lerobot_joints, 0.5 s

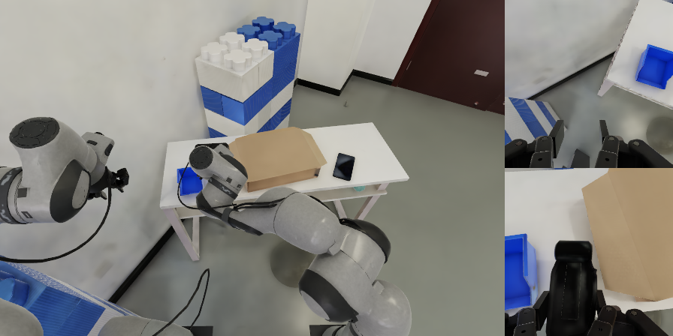R joints 57 16 -14 -97 -21 133 53, 570 157 894, 49 0 -87, 3 -100 2, 54. L joints -10 -47 13 -123 19 94 -28, 350 425 1108, 29 17 -94, 50 -87 0, 43. Camera -54 8 1706, 63 1 -78, -1 -100 -1
{"right_j1.pos": 56.7, "right_j2.pos": 16.4, "right_j3.pos": -14.3, "right_j4.pos": -97.0, "right_j5.pos": -21.4, "right_j6.pos": 132.7, "right_j7.pos": 52.7, "right_grip.pos": 62, "left_j1.pos": -9.6, "left_j2.pos": -46.8, "left_j3.pos": 13.1, "left_j4.pos": -122.8, "left_j5.pos": 18.8, "left_j6.pos": 94.3, "left_j7.pos": -28.3, "left_grip.pos": 49}

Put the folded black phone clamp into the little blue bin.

{"right_j1.pos": 54.7, "right_j2.pos": 23.8, "right_j3.pos": -11.1, "right_j4.pos": -86.6, "right_j5.pos": -15.9, "right_j6.pos": 131.6, "right_j7.pos": 44.2, "right_grip.pos": 16, "left_j1.pos": -9.6, "left_j2.pos": -46.8, "left_j3.pos": 13.1, "left_j4.pos": -122.8, "left_j5.pos": 18.8, "left_j6.pos": 94.3, "left_j7.pos": -28.3, "left_grip.pos": 50}
